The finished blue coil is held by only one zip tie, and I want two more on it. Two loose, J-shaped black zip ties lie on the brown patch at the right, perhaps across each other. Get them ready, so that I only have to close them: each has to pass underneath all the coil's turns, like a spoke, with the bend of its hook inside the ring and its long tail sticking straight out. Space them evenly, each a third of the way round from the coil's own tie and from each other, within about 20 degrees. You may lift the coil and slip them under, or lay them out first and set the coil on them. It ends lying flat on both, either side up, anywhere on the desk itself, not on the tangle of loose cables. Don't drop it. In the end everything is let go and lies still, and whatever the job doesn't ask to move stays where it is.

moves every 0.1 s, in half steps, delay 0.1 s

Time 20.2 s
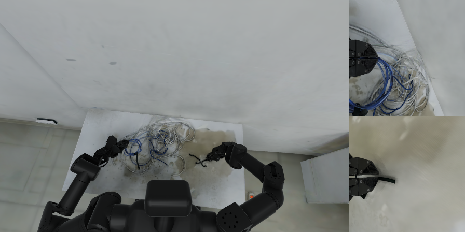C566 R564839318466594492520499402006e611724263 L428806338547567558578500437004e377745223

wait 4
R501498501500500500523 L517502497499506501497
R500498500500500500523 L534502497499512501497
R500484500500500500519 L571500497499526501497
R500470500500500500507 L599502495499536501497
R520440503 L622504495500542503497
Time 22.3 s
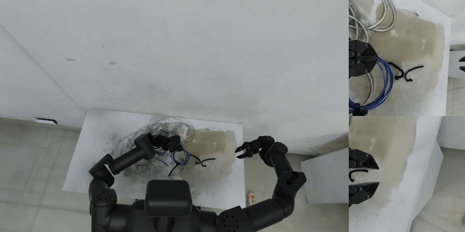C566 R609817320466594493520500402027e617715256 L520818329565576498497500400004e415760277

L595524485499508504497
L574518492501506504497
R494502500 L562514492
R496502499 L542510497501502501497
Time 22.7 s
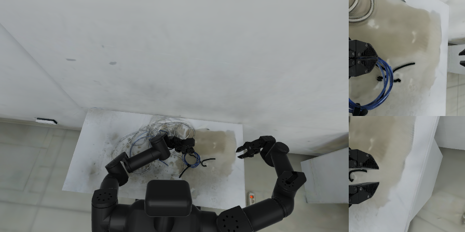C566 R610817321466594493520500402027e617715257 L537823327562578495492500400004e431762281

R497500500 L530506499500502503497
L516500501
L508498500e501492510
Le496494507
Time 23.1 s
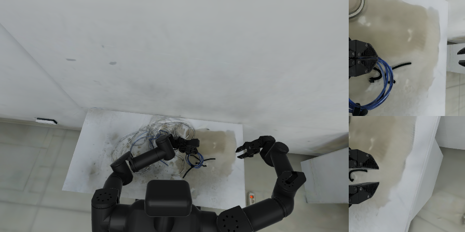C566 R610817320466594493520500402027e617715257 L542824326561579494491499400004e437761282

L499498504
hold
hold
hold
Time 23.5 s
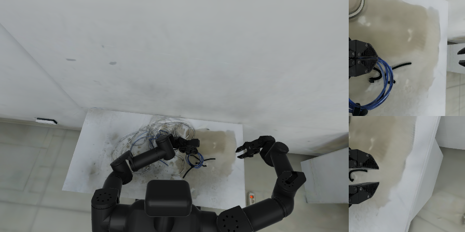C566 R610817320466594493520499402027e617715257 L542824326561579494491499400004e437761283

hold
L514504500
L525512500501502499497
L542518494
L548526494
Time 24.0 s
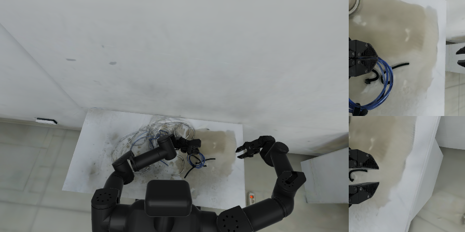C566 R610817320466594493520499402027e617715257 L546826326562579494491500400004e440760283

L548526494500504500497
L540528497e541484513
L527528499e531484511
L517528500
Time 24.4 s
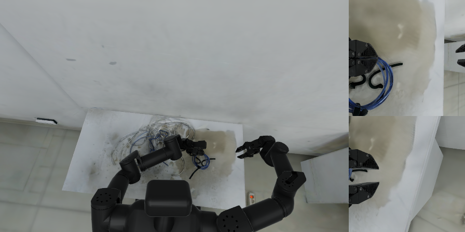C566 R610817320466594493520499402027e617715257 L555831325562578493489500401004e448759284

L511526497
L507522499e508472528
L504514501e506474525
L496512507
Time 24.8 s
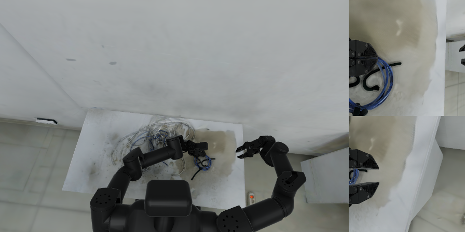C566 R610817320466594493520499402027e617715257 L557835325562578493489499401004e451756287

L497508503
L497506500
L499504499
L499504499
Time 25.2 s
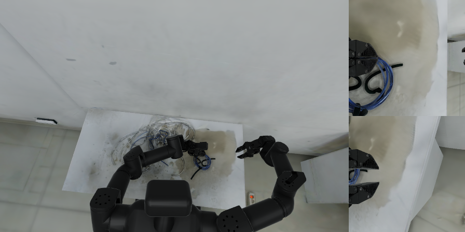C566 R610817320466594493520499402027e617715257 L557836325562578493489500401004e451754289

L499504499
L499504499
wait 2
L499502499499500501535
L499502499499500501535
L500498503501500501528
L503496503501500499511
L506494500
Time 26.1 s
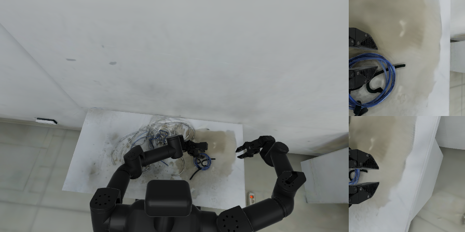C566 R610817320466594493520499402027e617715257 L557837325561579493489500401036e451754289

L500498500
hold
hold
L500490500
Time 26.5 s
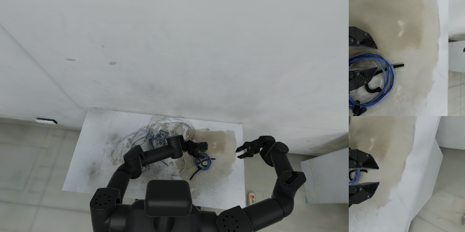C566 R610817320466594493520499402027e617715257 L557836325561579493489500401037e451753290

L500478500
L494456503
L486438506
L453432510
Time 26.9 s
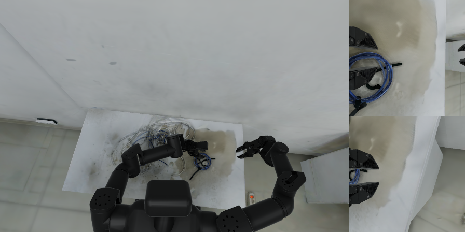C566 R610817320466594493520499402027e617715257 L556831325561579493489500401037e447752291

L426436511
L418450514
L428456510
L441466506
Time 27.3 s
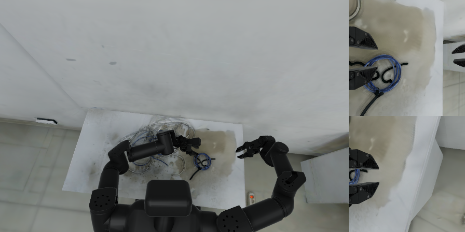C566 R610817320466594493520499402027e617715257 L542819327561579493489500401037e432750294

L450472507
L469480503
L479488504
L492494500
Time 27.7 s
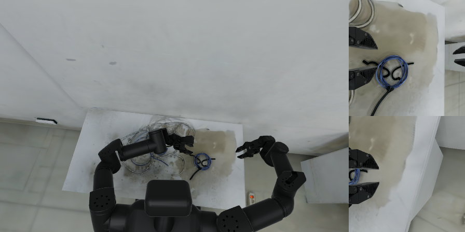C566 R610817320466594493520499402027e617715257 L533815328561579493489500401037e423748294

L496498501
hold
hold
L513506499
L523512497
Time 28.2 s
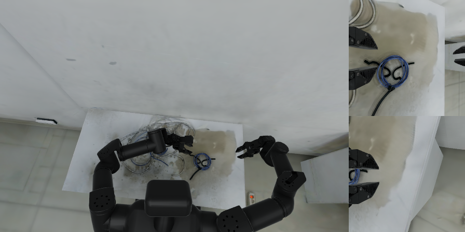C566 R610817320466594493520499402027e617715257 L532814328561579494489500401037e423748294

L548528494
L565544492
L569548487
L564548490
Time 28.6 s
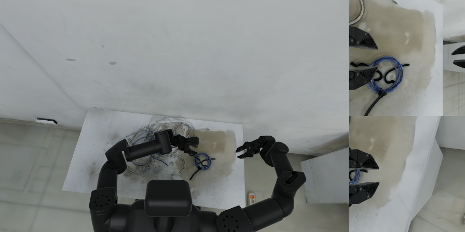C566 R610817320466594493520499402027e617715257 L543820328562579494489501401037e432750294

L552548493
L542550492
L527550493
L518548493
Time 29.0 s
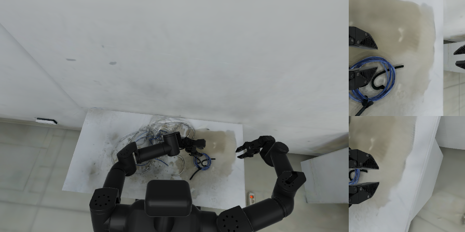C566 R610817320466594493520499402027e617715257 L553829327562578494489501401037e444752292

L511540494
L507534493
L504524496
L501516496
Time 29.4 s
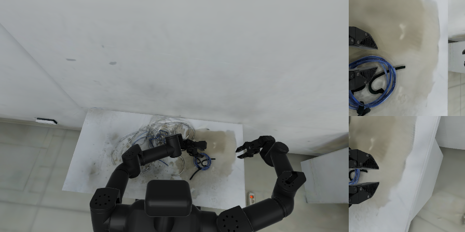C566 R610817320466594493520499402027e617715257 L555836327561579494489501401037e449753290

L501508496
L501506496
L501504496
L501502496
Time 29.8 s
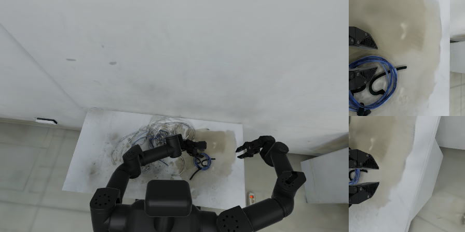C566 R610817320466594493520499402027e617715257 L555837327561579494489500401037e450753290

L501502496
L501502496
L501502496
hold
hold
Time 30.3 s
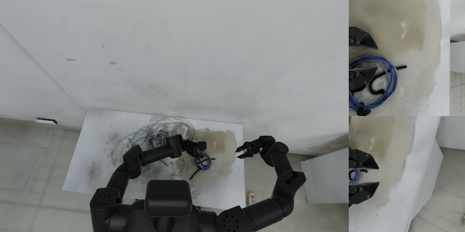C566 R610817320466594493520499402027e617715257 L555837326561579493489500401037e450754290

hold
hold
L500500500500500500462
L500500500500500500462
L500500500500500500473
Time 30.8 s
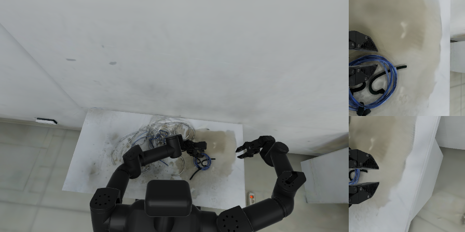C566 R610817320466594493520499402027e617715257 L555837326561579493489500401021e450754290

L500500500500500500487
L500500500500500500488
L500500500500500500488
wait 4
L500492500
L500484500
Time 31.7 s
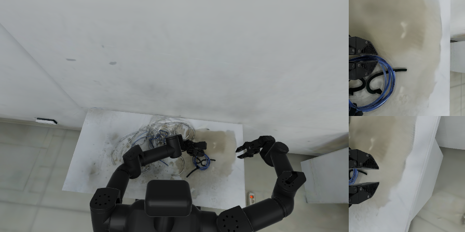C566 R610817320466594493520499402027e617715257 L555837326561579493489500401013e450754290

L497470503500494500490
L494460508500486500490
L494470506500478500490
L492486500499472499490
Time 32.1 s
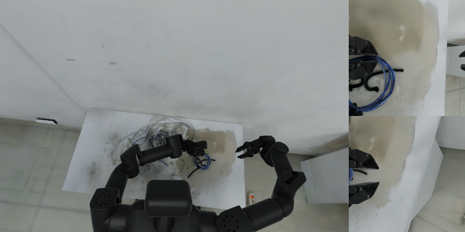C566 R610817320466594493520499402027e617715257 L555832327561579498496500400013e447754290

L490498493499472499490
L492500494499472499490
L494502494499476499490
L493506496499478499490e494516483
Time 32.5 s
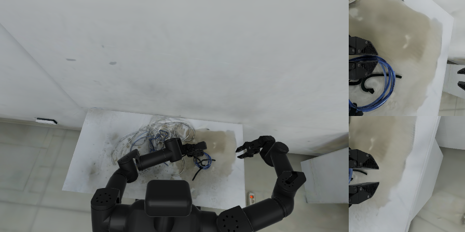C566 R610817320466594493520499402027e617715257 L553831327560579511516501401013e445759285

L497516497499486499490e497508492
L494524500500492500490
L494528500
L500522497
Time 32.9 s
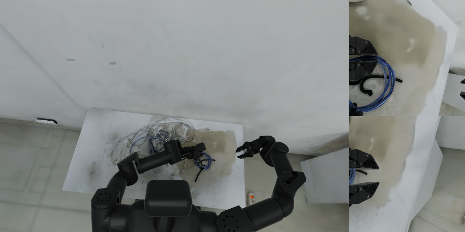C566 R610817320466594493520499402027e617715257 L552834326560579516526501403013e444761282

L500514500
L499510499
L500504500e499492510
Le499492510
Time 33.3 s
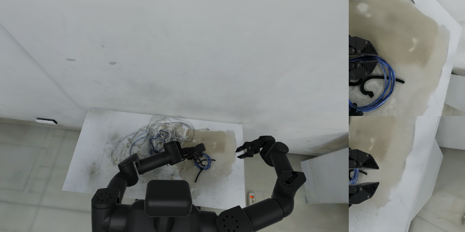C566 R610817320466594493520499402027e617715257 L553837326560579516526500403013e445762281

L494500508
L496500507
L496500507
hold
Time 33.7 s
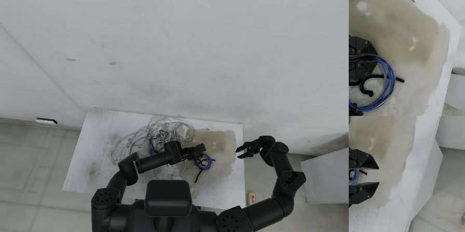C566 R610817320466594493520499402027e617715257 L553837326560579516526500403013e444761282

hold
hold
hold
L500500500500500500526
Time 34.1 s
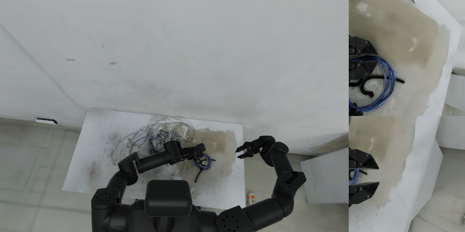C566 R610817320466594493520499402027e617715257 L552837326560579516526500403013e444761282

L500500500500500500526
L500500500500500500522
L499500499500500500508
hold
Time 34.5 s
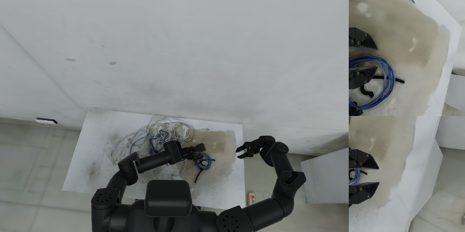C566 R610817320466594493520499402027e617715257 L552837326560579516526500403036e444761282

hold
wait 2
L501490499
L501480499
L494456500
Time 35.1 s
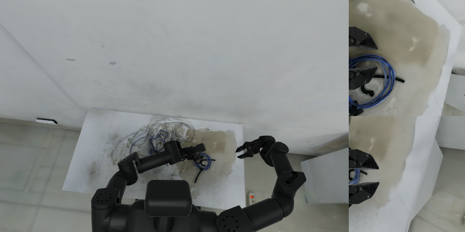C566 R610817320466594493520499402027e617715257 L552836326559579516526500403037e443761283

L484438501
L455432494
L429434486
L421450483
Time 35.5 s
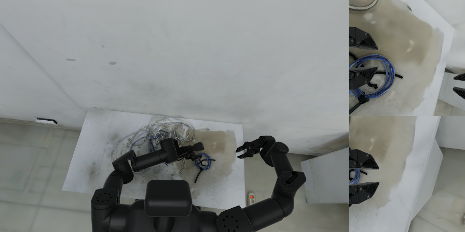C566 R610817320466594493520499402027e617715257 L546824324559579516526500403037e436760284

L431458481
L442468484
L452474489
L467482490
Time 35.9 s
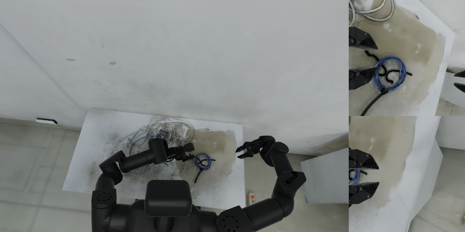C566 R610817320466594493520499402027e617715257 L532816321559579516526500403037e423760282

L477490494
L492496497e489492506
Le496492507
hold
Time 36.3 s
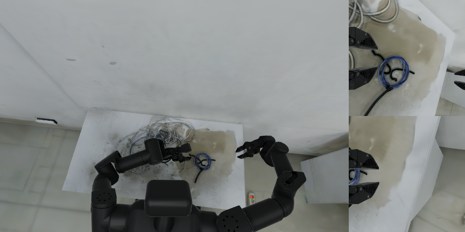C566 R610817320466594493520499402027e617715257 L528815319560579516526500403037e418759281

hold
hold
hold
hold
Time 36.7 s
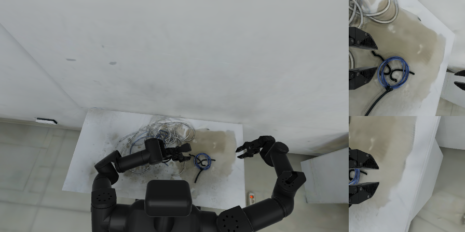C566 R610817320466594493520499402027e617715257 L528815320560579516526500403037e418759282

hold
hold
hold
hold
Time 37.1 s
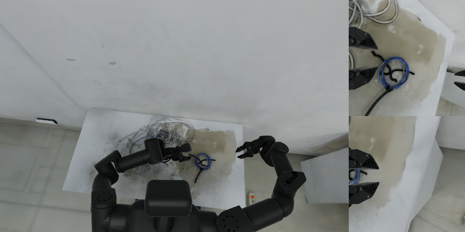C566 R610817320466594493520499402027e617715257 L528815320560579516526500403037e418759282

hold
hold
hold
hold
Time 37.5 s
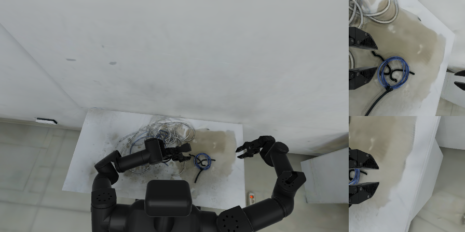C566 R610817320466594493520499402027e617715257 L528815320560579516526500403037e418759282

done
